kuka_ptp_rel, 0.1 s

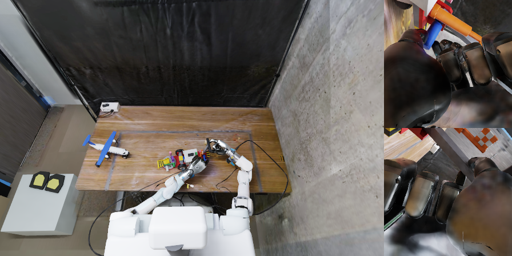R joints -40 -18 7 -48 15 48 58, 537 -166 163, -12 99 -9, -99 -12 0, 11, tips -24 -151 235, -24 -170 237, -7 -144 142, 13 -146 138, 32 -150 128. L joints 49 21 54 -87 108 13 26, 488 -151 77, 75 -36 -56, 32 -53 78, 12, tips -28 159 227, -32 181 230, -12 152 144, 5 158 133, 24 162 123. Camera -106 -29 1373, 55 -2 -83, -2 -100 2

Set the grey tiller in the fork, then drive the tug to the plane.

R: PTP_REL {A1 -0.09, A2 -0.03, A3 0.02, A4 -0.10, A5 0.06, A6 -0.01, A7 0.05}
R: GRIP(0.0)
L: PTP_REL {A1 0.06, A2 -0.85, A3 -0.22, A4 1.81, A5 -0.76, A6 0.64, A7 2.45}
L: GRIP(0.0)
